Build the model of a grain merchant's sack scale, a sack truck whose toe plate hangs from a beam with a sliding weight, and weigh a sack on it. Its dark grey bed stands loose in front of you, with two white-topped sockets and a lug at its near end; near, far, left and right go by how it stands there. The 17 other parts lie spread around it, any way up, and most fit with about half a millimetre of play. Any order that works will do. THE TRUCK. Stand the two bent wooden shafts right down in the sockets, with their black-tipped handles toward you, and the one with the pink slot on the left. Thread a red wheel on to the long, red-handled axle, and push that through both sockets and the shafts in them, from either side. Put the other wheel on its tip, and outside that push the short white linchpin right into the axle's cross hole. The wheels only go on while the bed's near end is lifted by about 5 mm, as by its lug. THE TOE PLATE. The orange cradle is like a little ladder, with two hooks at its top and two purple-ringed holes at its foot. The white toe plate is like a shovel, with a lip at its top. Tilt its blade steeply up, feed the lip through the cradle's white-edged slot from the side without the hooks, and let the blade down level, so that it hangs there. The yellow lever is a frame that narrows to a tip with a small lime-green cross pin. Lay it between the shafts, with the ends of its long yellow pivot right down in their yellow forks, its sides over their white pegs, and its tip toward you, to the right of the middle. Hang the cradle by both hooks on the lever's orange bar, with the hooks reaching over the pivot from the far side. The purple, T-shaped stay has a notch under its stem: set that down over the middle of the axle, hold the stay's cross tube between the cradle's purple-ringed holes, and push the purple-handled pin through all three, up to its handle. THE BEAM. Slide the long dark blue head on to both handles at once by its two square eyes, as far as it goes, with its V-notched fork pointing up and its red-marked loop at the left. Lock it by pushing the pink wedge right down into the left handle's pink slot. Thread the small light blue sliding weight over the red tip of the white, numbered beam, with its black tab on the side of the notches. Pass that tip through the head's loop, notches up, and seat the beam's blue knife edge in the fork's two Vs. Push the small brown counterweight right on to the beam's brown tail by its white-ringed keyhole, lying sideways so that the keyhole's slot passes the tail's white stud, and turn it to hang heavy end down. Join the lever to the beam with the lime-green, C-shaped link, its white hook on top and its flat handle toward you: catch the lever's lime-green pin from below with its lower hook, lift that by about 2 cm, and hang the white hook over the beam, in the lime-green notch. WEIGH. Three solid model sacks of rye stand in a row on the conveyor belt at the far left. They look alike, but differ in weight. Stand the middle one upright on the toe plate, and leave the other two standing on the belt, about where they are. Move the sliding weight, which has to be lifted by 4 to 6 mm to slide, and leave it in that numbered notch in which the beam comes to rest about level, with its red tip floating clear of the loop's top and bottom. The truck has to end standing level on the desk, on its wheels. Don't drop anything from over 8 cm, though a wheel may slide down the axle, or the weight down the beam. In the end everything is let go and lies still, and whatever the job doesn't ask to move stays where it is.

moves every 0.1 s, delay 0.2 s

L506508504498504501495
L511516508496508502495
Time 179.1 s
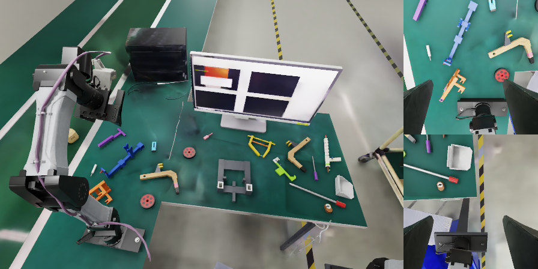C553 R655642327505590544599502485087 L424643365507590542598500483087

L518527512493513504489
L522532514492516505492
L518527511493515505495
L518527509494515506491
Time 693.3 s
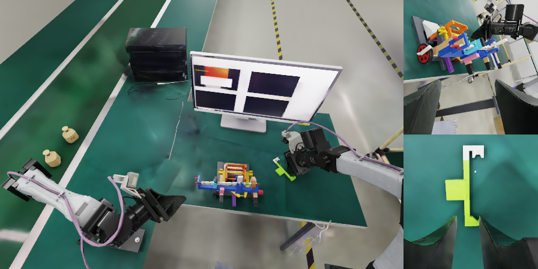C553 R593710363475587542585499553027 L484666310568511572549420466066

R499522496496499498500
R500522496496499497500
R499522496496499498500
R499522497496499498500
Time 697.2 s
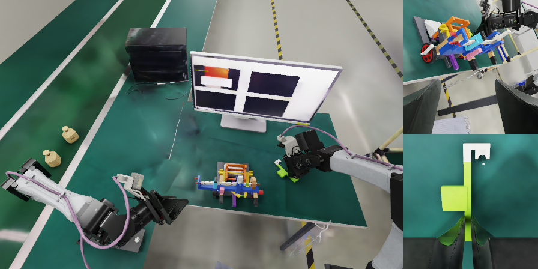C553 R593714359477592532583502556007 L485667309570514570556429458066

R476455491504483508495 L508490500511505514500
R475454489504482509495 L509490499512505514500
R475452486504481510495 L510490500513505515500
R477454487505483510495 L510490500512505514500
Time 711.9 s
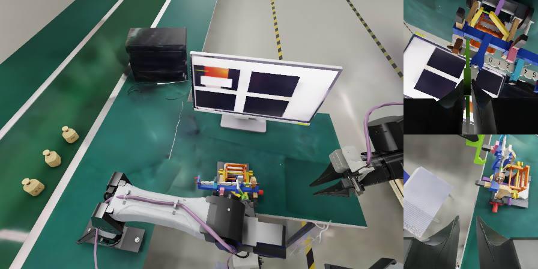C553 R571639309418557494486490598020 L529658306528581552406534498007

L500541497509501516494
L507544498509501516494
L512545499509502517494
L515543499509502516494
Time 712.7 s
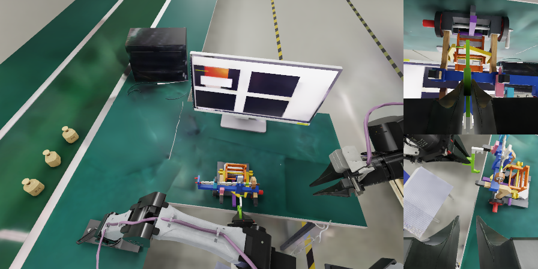C553 R571639309418557494486490598020 L532681305505578562400505502007

L511518512505503507494
L509513514504502505494
L508509515503502503494
L508509514503502503494
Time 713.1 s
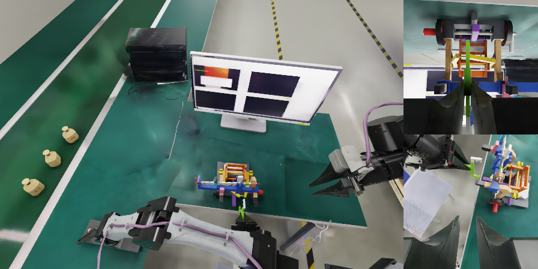C553 R571639309418557494486490598020 L534684307502577564400500503007

L507510513503502504494
L505510512503502504494
L505510512503502503494
L504510510503502504494
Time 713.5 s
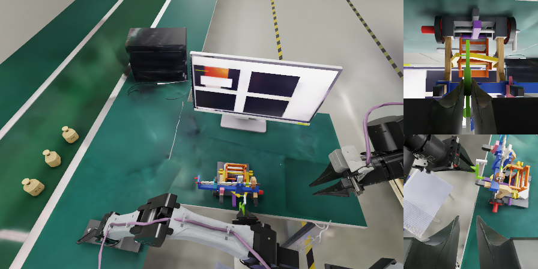C553 R571639309418557494486490598020 L535684310502577564400501503007

L502509507503502505494
L503508505503502504494
L503508504503502503494
L503508504503502503494
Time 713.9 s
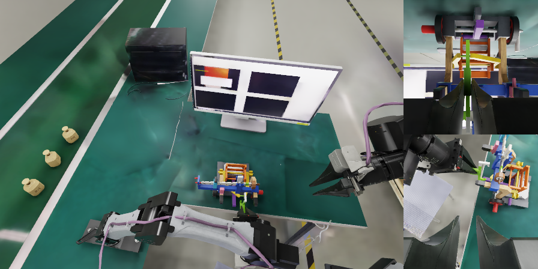C553 R571639309418557494486490598020 L535685312503577564400501503007

L502508505503502504494
L502508504502502503494
L502509503501501503494
L501508502501500503494
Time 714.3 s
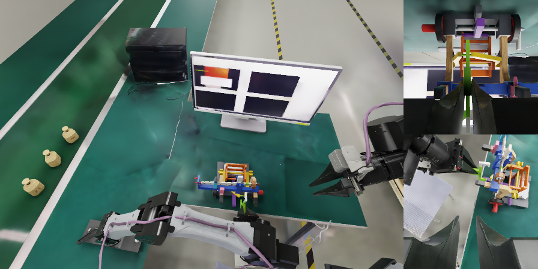C553 R571639309418557494486490598020 L536685312503576565400500504007

L500506501
hold
L501497499
L501496499
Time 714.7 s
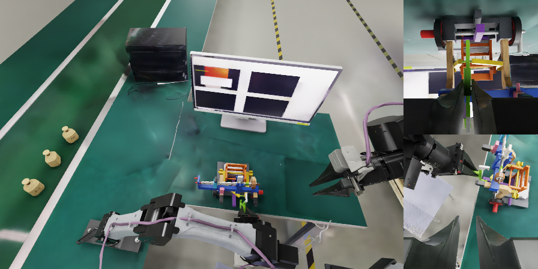C553 R571639309418557494486490598020 L536688313501575566400497505007

L501496499
L501496499
L501497500
L501498500
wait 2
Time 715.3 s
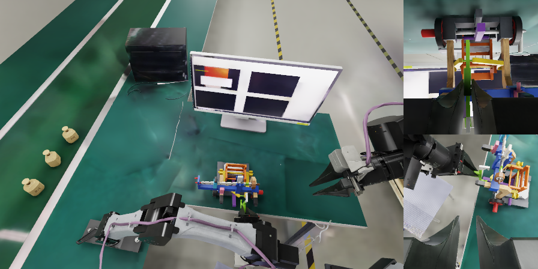C553 R571639309418557494486490598020 L536687313501575566400498505007

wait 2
L500500503
L500500506501501500494
L500500511
L499500514
L496497512
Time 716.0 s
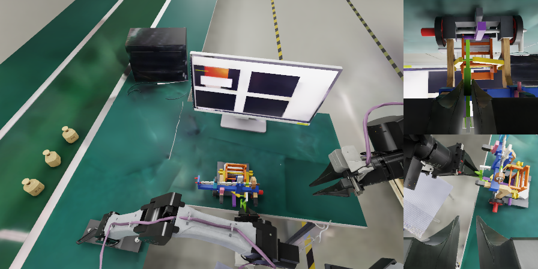C553 R571639309418557494486490598020 L537687314502575566400499504007

L496493508
L497488504
L498486501
L498481501
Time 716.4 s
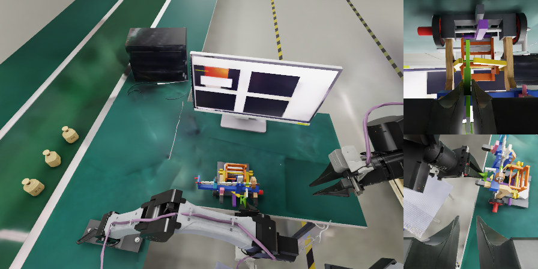C553 R571639309418557494486490598020 L537688317501574567400497504007

L499477501
L501474500
L501473500501501497494
L502478500501501497494
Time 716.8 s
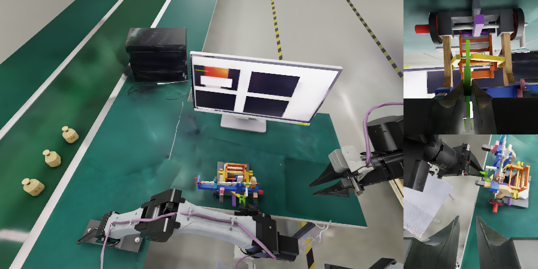C553 R571639309418557494486490598020 L536685317499574567400495505007

L502484500501501497494
L501489500
L501490500
L501490500
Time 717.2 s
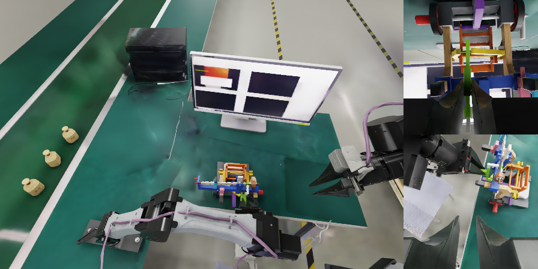C553 R571639309418557494486490598020 L536682317500574567400495505007

L501490500
L501490500
L501491500
L501491500
L500492500
L500493500
L500496500
hold
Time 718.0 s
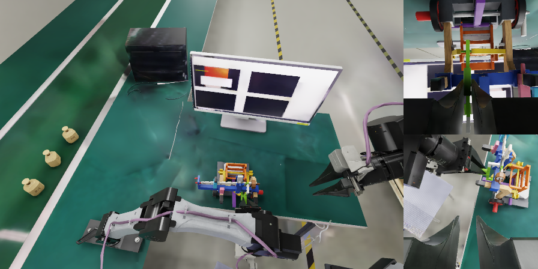C553 R571639309418557494486490598020 L536680317501574568400497505007

L500502500
L500502500
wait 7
L500500501499500500494
L501499501497500499494
L501499501495500499494
L500498502493500499494
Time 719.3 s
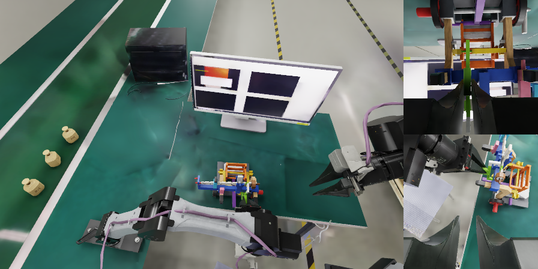C553 R571639309418557494486490598020 L537679317502574568400497506007

L500496503491500499494
L500494503489500499494
L501493504488499498494
L500494503488499499494
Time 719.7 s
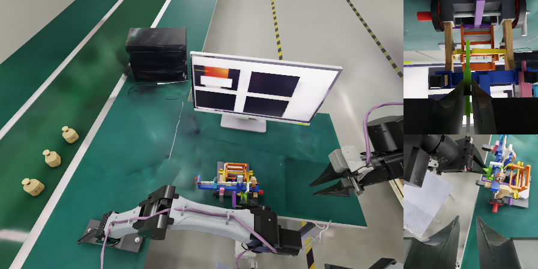C553 R571639309418557494486490598020 L537680318501577564400497506007

L499496502491500499494
L499499500494500500494
L499500499496500500494
L499500499497500500494
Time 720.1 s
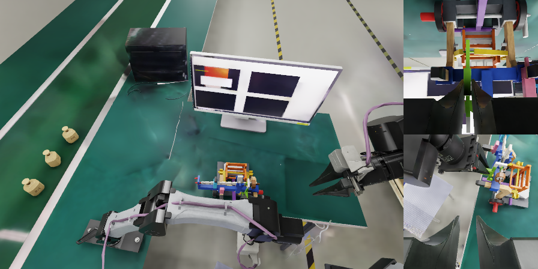C553 R571639309418557494486490598020 L537678320502582557400498506007

hold
hold
hold
hold
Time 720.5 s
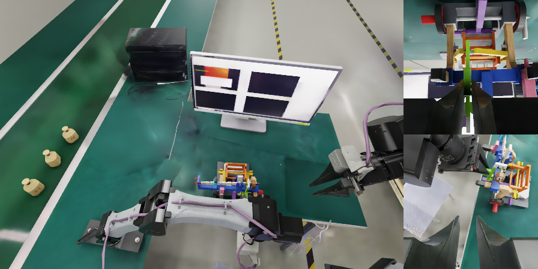C553 R571639309418557494486490598020 L537678319501583555400498506007

L500498500
hold
hold
hold
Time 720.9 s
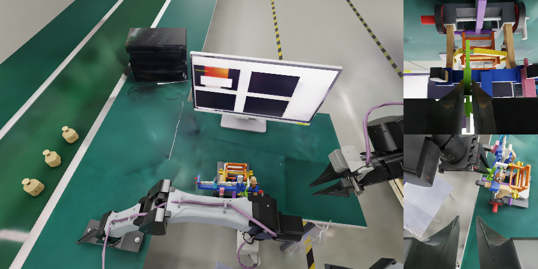C553 R571639309418557494486490598020 L537678320501584555400498506007

hold
L500502500501500500494
L499504500503500501494
L499506500503500502494
L498508501503500503494
L498509501503500503494
L497511501503500504494
L497511501503500504494
L497511501503500504494
L497511501503500504494
L497511501503500504494
L497511501503500504494
L498509501503500503494
L500507502502500502494
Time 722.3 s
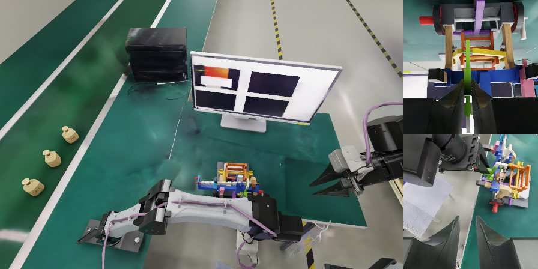C553 R571639309418557494486490598020 L536679320500583555400496506007

L500505501
L501504501
L501504501
L501504500
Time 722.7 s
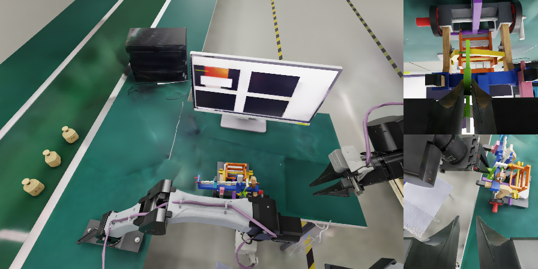C553 R571639309418557494486490598020 L536679320499583556400495506007

L501505500
L501505500
L501504499
L500502499
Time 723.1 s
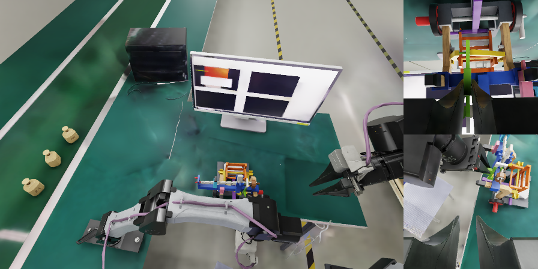C553 R571639309418557494486490598020 L536680320499582557400494506007

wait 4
L500500500
L501500500499500499494
L501500500498500498494
L500500499
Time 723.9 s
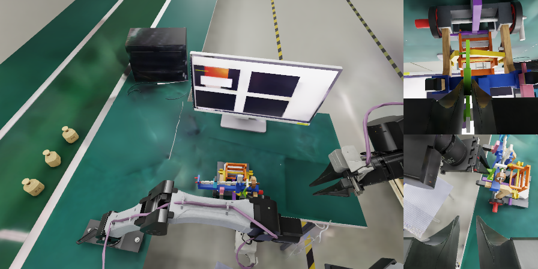C553 R571639309418557494486490598020 L536680320499582557400494506007

L499499499
L499498499497500498494
L500497499497500497494
L500497497496500497494
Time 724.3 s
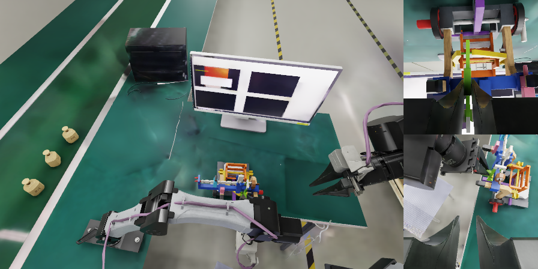C553 R571639309418557494486490598020 L537681320499582557400495506007

L501496497496500497494
L501496497496500497494
L501495497496500496494
L501495497496500497494
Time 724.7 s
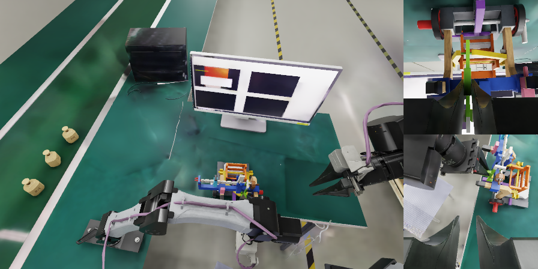C553 R571639309418557494486490598020 L537681320500582557400496506007

L500495497496500497494
L500496498497500498494
L500497499
hold
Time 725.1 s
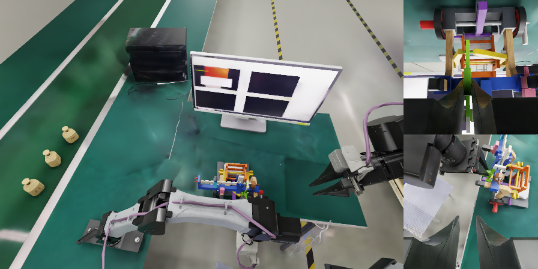C553 R571639309418557494486490598020 L537681319502584554400498506007

hold
hold
L500499501500500500514
L500499501500500500512
L500499501500500500509
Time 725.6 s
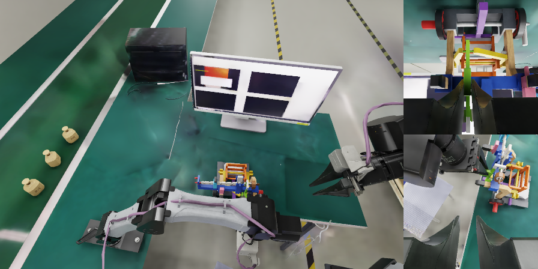C553 R571639309418557494486490598020 L537681319502584554400499506009

hold
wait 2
L500491494
L499484489
L502476484500500495505
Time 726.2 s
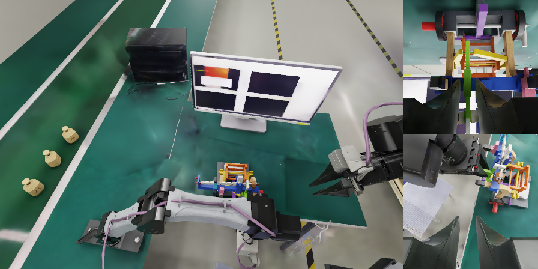C553 R571639309418557494486490598020 L537681319501585553400498506019

L505475480500500491505
L505473476497498486531
L506466475495496480529
L509457485493494475516
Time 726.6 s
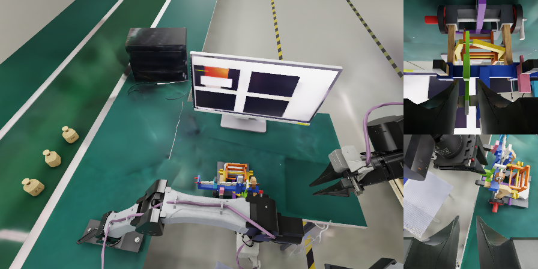C553 R571639309418557494486490598020 L536674315505585552400502507036

L510455494491494473500
L510454505491494474500
L509453511492494476500
L505461526492490479500
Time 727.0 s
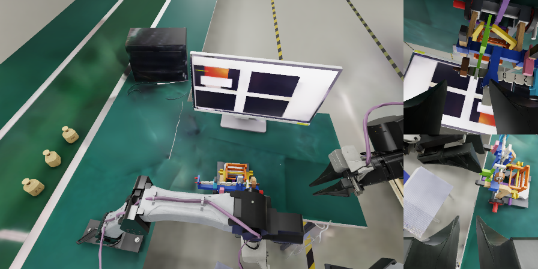C553 R571639309418557494486490598020 L539659312529584545405532502051

L504467536492487479500
L499477540493485482500
L496485540493484485500
L494494533494486489500
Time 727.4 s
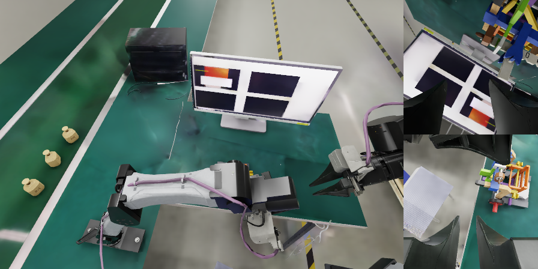C553 R571639309418557494486490598020 L539647325542579545415552488051

L493504533493485492500
L491508534493485493500
L490508535493485492500
L487509535494484492500
